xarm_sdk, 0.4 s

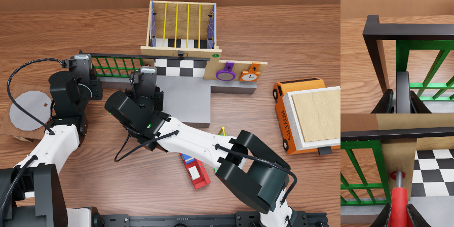R 396 93 138, 90 -6 -42, -8 -100 -4, 14. L 433 260 129, 88 -7 -48, -7 -100 0, 12. Camera 32 31 893, 33 0 -94, -2 -100 0
right.set_servo_cartesian([395.8, 92.6, 138.3, -174.9, -64.9, -9.2])
right.set_gripper_position(130)
left.set_servo_cartesian([433.1, 260.1, 129.1, 179.4, -61.4, -3.7])
left.set_gripper_position(106)

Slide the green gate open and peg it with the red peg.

right.set_servo_cartesian([395.0, 94.2, 129.6, -178.5, -64.1, -4.9])
right.set_gripper_position(0)
left.set_servo_cartesian([434.5, 260.7, 133.9, 179.5, -62.0, -3.5])
left.set_gripper_position(95)
